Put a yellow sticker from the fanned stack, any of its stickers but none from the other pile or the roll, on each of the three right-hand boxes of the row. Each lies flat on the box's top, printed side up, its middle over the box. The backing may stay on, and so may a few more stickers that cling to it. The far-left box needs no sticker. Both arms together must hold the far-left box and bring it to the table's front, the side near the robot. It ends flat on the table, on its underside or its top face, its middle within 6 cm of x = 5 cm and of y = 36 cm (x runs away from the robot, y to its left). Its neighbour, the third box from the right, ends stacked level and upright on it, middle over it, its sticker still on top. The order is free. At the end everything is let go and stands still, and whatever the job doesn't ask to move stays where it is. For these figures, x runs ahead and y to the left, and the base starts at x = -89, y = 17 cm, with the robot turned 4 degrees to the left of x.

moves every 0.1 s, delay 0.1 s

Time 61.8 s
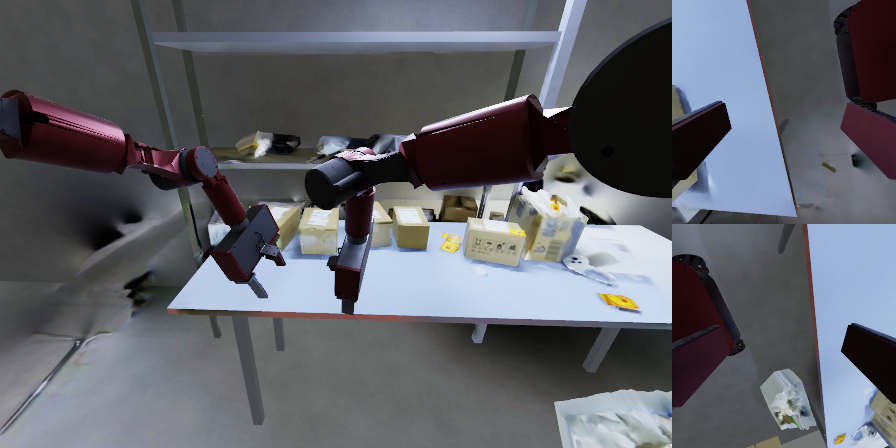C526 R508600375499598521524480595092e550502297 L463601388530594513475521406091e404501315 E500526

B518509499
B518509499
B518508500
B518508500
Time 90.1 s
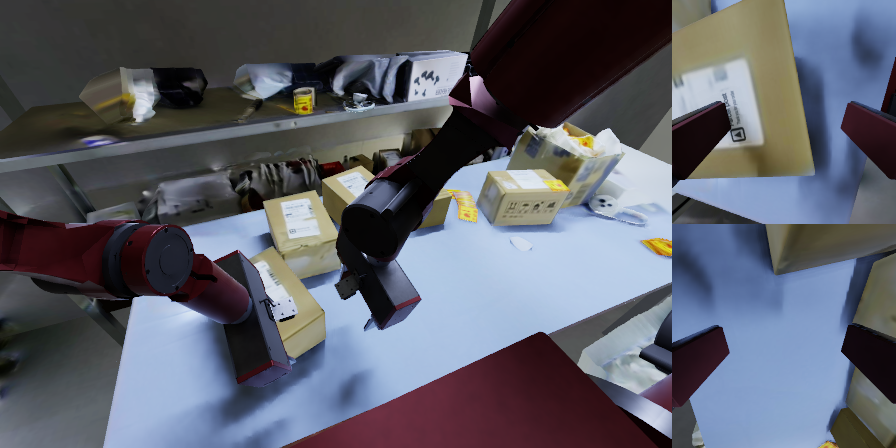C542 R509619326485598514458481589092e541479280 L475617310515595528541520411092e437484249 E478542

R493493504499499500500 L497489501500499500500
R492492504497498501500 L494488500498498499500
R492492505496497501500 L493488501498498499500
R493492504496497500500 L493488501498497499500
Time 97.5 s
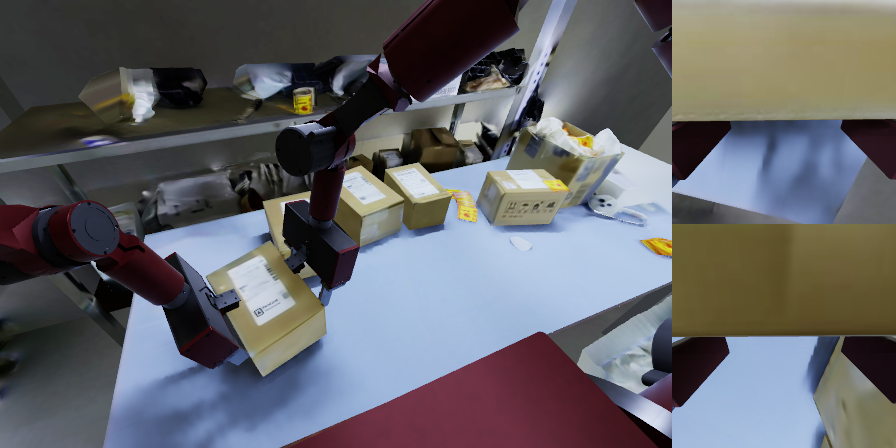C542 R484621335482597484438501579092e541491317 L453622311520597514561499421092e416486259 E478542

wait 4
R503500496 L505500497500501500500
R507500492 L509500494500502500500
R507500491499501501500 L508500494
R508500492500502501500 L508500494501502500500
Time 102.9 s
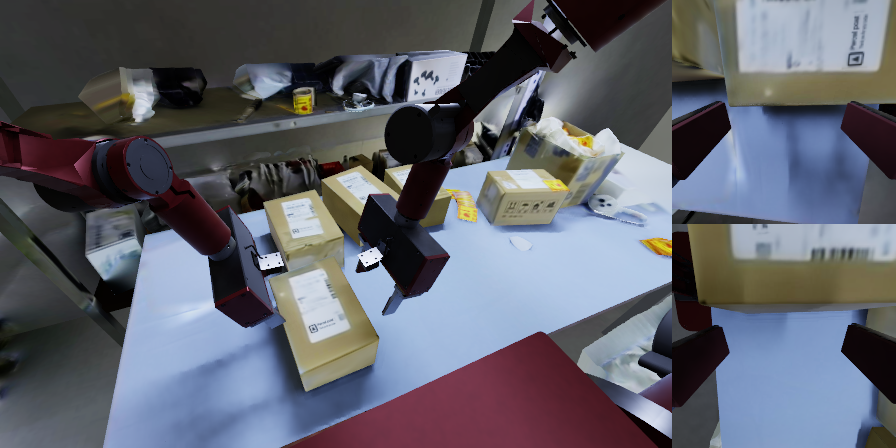C542 R515612328477597489460501591092e564475306 L469608326524595518538508408092e422488259 E478542

L477485583511502504500e496525527
L474485577511502505500e496525525
L474487565509502506500e498524522
L478491548507501505500e499520517
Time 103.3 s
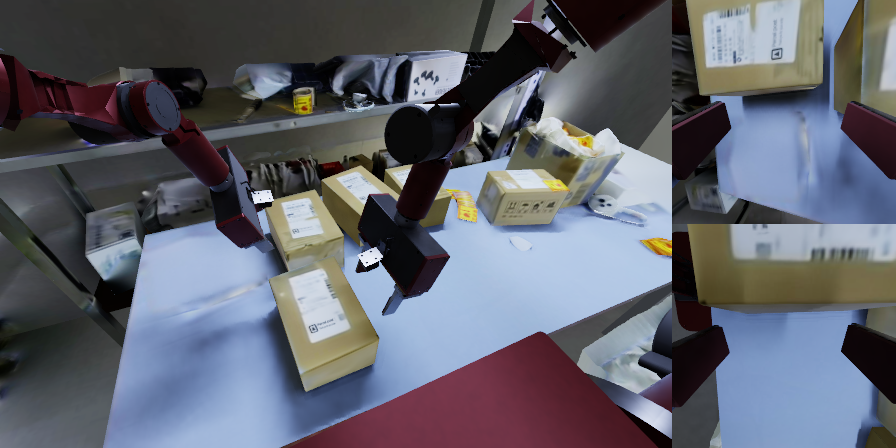C542 R515612328477597489460501591092e564475306 L459601361518593533535525410092e421497269 E478542

L486495528504500503500e499512510
L495500509e499506504
hold
hold
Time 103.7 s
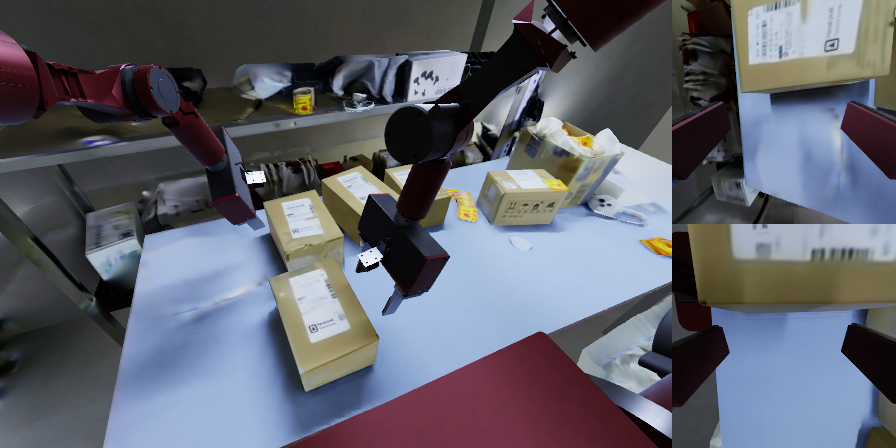C542 R515612328477597489460501591092e564475306 L454599371514592538533531411092e421502273 E478542

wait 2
R494498512502500501500e499502503
R479493544506501504500e498506513
R467486579511502506500e497512525
R466481603514502507500e497516532
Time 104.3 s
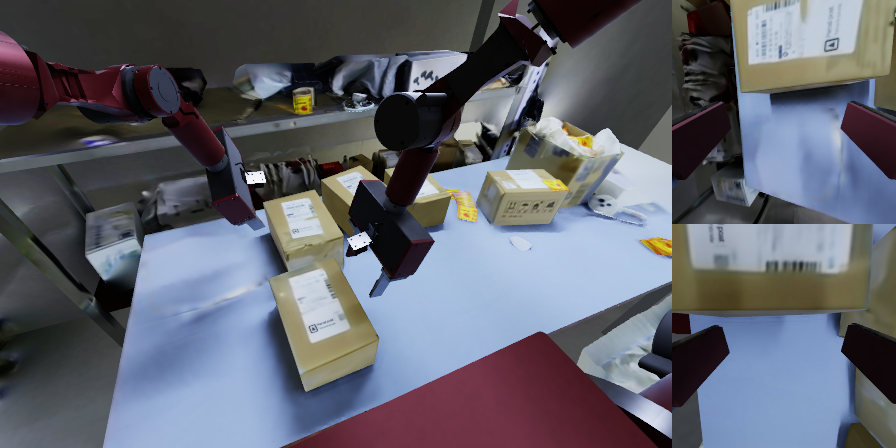C542 R510610336474596493460496592092e564476308 L454599371514592538533531411092e421502273 E478542

R474478609516503506500e497519533
R486480595514504503500e498517527
R494487560509502501500e498512518
R498496522503501501500e499505507
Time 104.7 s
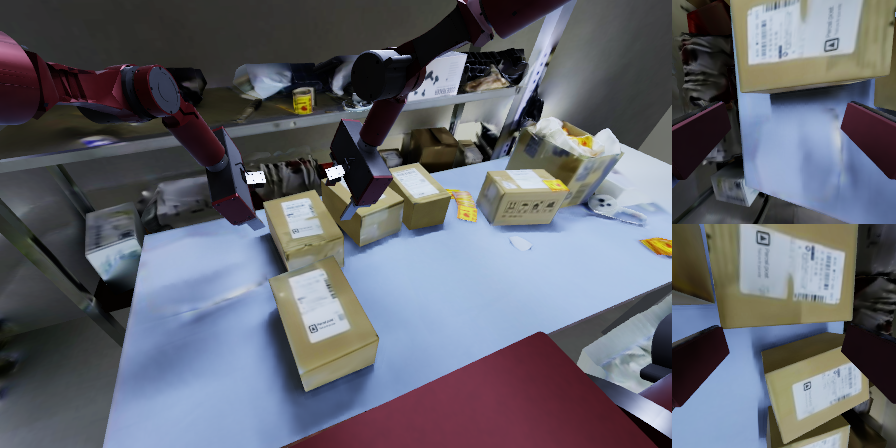C542 R498600383466592517466471589092e562483321 L454599371514592538533531411092e421502273 E478542

R500500503
hold
hold
hold
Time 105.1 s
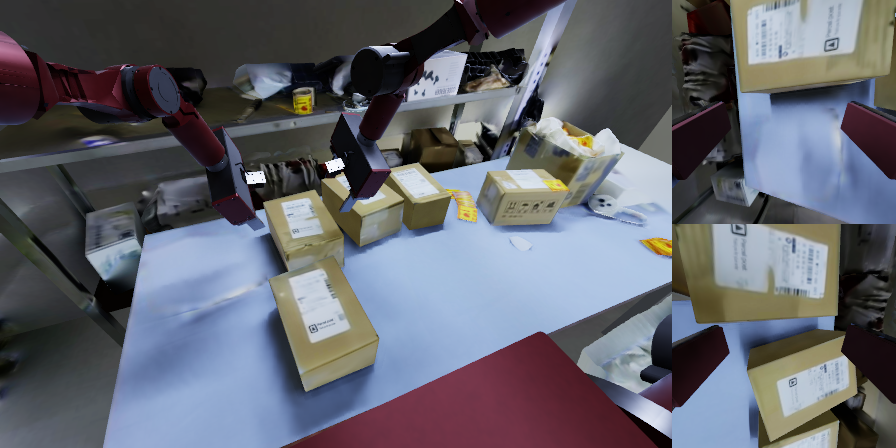C542 R498600386465592518467470589092e562484323 L454599371514592538533531411092e421502273 E478542

R500505505501499497500 L501505501500499500500
R499509509502499495500 L503511502500498500500
R499511509502499494500 L504514503500497500500
R500511509502499494500 L504514503500497500500
R500508506502499496500 L503510501
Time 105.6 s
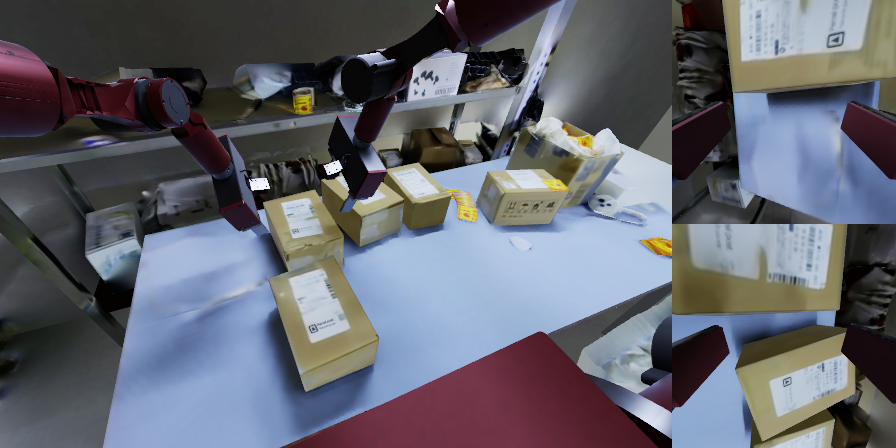C542 R498603390471594520464470588092e557486323 L455603371513592537535531412092e423504275 E478542

R500509502 L501510500
R500513500 L500513500
R500514500 L500514500
R500514500 L501514500
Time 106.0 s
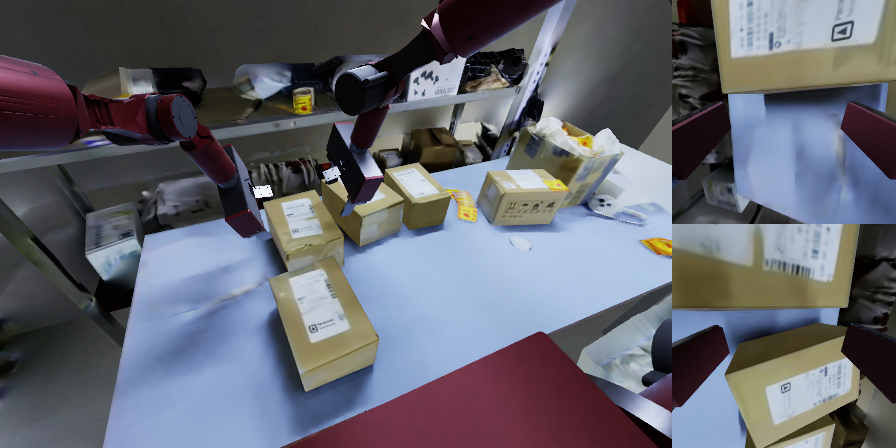C542 R498607391474594521463470588092e554488324 L455607372513592538536531412092e424506276 E478542

R500514500 L501514500
R500515500 L500515500
R500513500 L500513500
R500513500 L500512500
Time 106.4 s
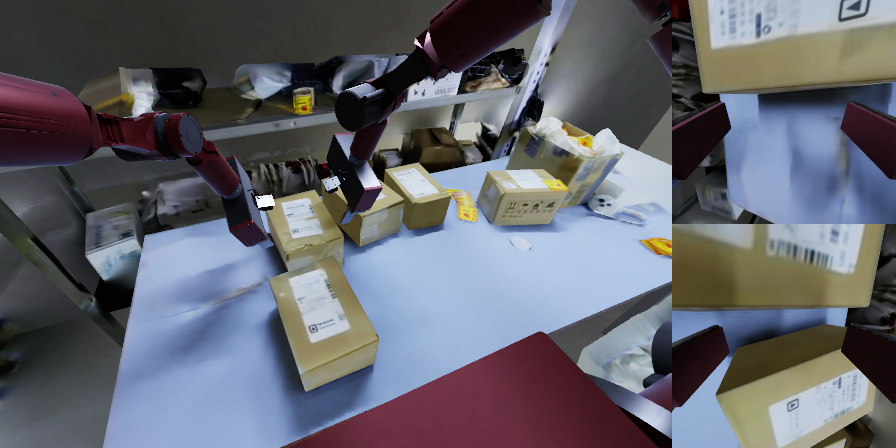C542 R498613391474594521463470588092e552491327 L456614372513592538536531412092e424509278 E478542

R500514500 L500514500
R500514500 L500515500
R500514500 L500514499
R500511500 L500511499
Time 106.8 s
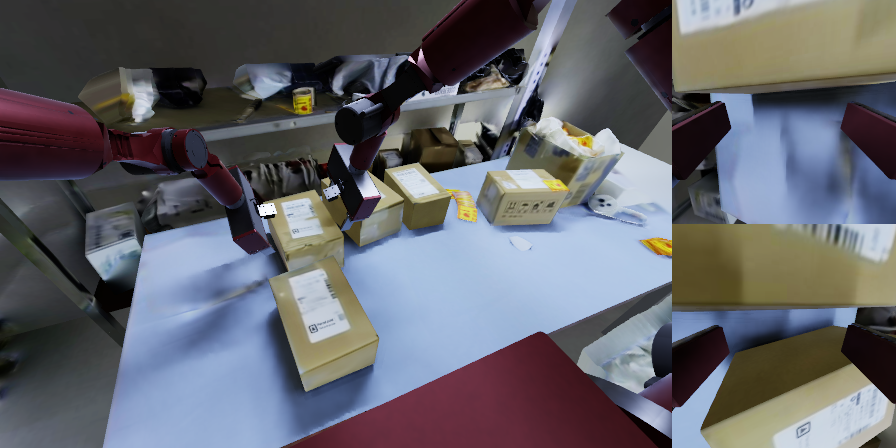C542 R498619391474594521463470588092e550494328 L456620372513592538537531412092e424512280 E478542

R498509499 L503509501
R496508498 L506508502
R497506498 L505506502
R497503498 L504503502
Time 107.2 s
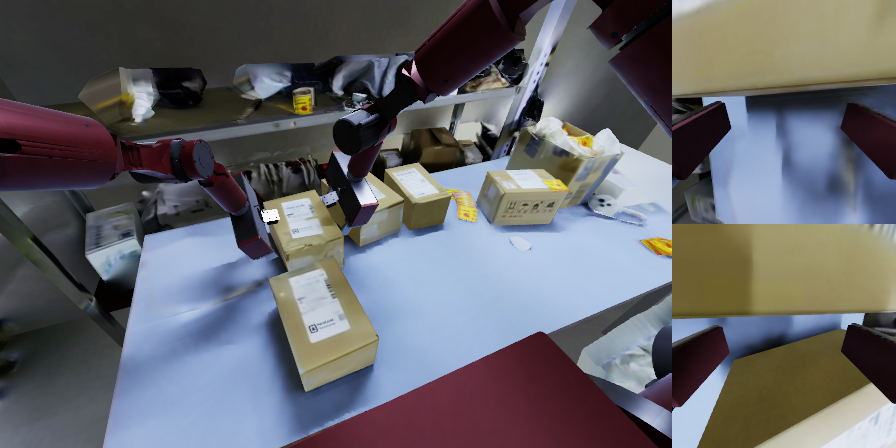C542 R497623390474594521463470588092e547496329 L457623372513592538536531412092e425514281 E478542

R496501498 L504501502
R494500498 L506501502
R494500498 L506501502
R496501498 L504501501
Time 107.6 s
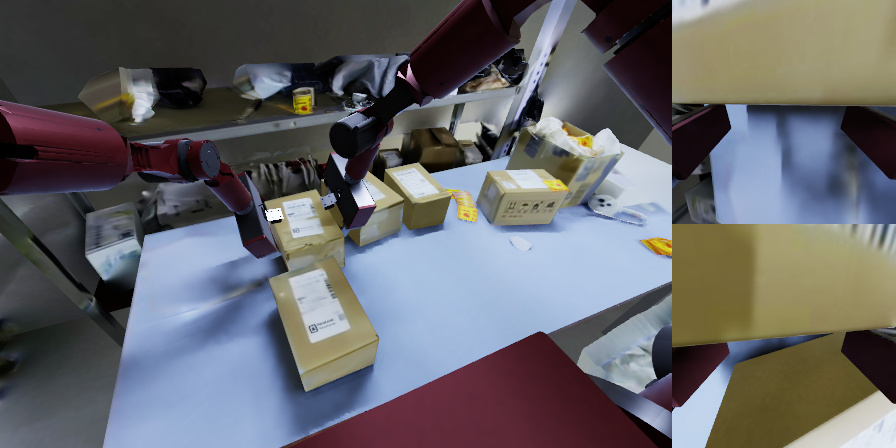C542 R496623390474594522463470588092e546496329 L458624374512592538537532413092e426515281 E478542

R499498499 L502498500
R499494500 L501494500
R499490500 L501490500
R500487500 L500487500
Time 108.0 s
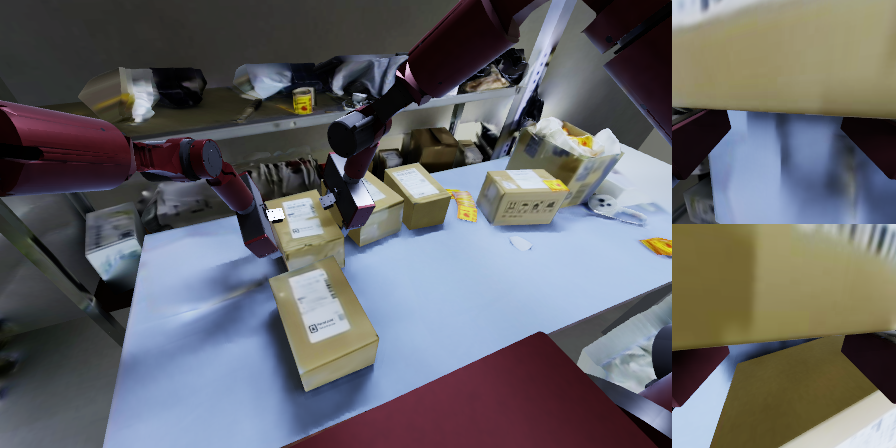C542 R496622389475595521462470588092e546496328 L459623373512592537537531412092e427515281 E478542

R499486500 L501486500
R499491501 L501491500
R499497501 L501497501
hold
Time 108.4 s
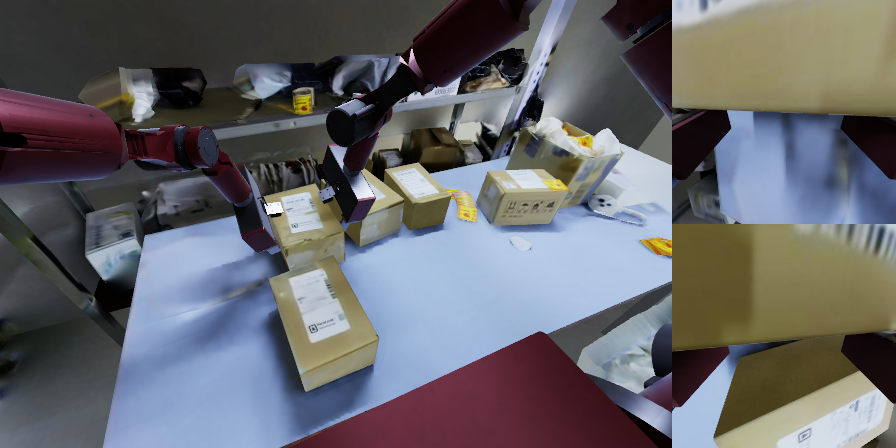C542 R496618389475595521462470588092e547493326 L459619373512592537537530412092e427513280 E478542

hold
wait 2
R500494498 L501495498
R501489497 L501489496
R501487496 L501486497
